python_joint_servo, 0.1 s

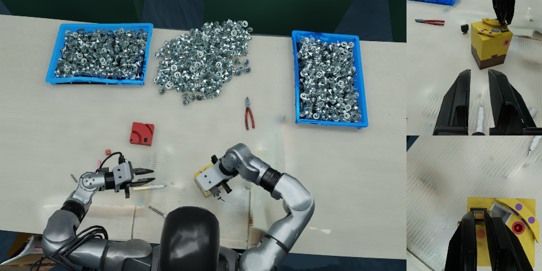R joints -90 -52 74 -2 29 11 75, 227 -26 118, -33 38 -86, 79 62 -3, 8. L joints -53 100 -79 -4 -76 -33 -55, 235 152 150, 25 -91 -33, -96 -27 0, 17. Camera 42 -8 1158, 31 1 -95, 7 -100 1
right.servo_j([-1.569, -0.899, 1.291, -0.039, 0.508, 0.191, 1.310])
right.gripper.move(0.008)
left.servo_j([-0.917, 1.737, -1.374, -0.071, -1.328, -0.572, -0.965])
left.gripper.move(0.017)

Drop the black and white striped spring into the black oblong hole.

right.servo_j([-1.554, -0.889, 1.303, -0.030, 0.494, 0.181, 1.292])
right.gripper.move(0.000)
left.gripper.move(0.016)
